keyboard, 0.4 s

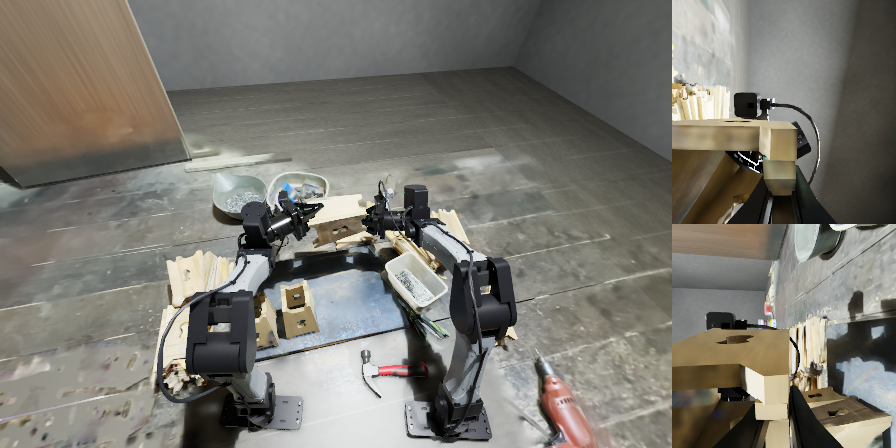R 64 613 566, -96 19 20, 20 98 4, 12. L -37 555 552, 84 -4 54, -8 -100 4, 12. Camera 862, 1 75 67, 100 -2 0

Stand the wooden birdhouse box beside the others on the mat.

R> x12 L> r1 e1 z34
